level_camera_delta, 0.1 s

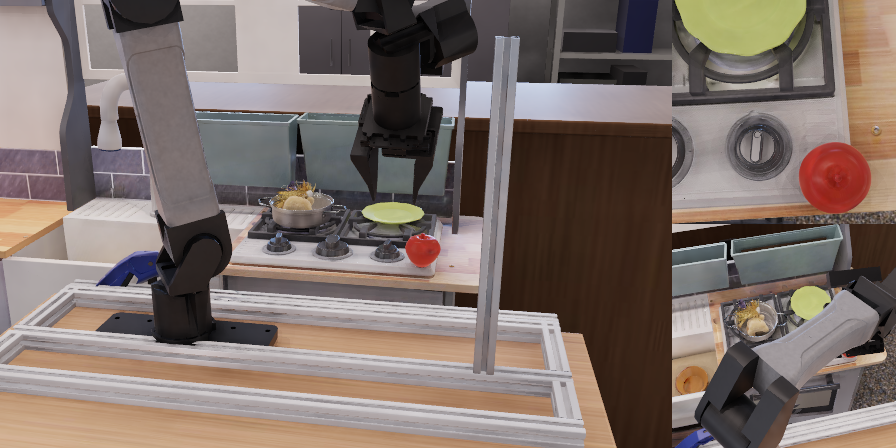R 72 260 867, 10 87 48, 97 2 -24, 48. Camera 379, 0 33 94, 100 0 0

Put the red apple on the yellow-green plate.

R525499474505493497501
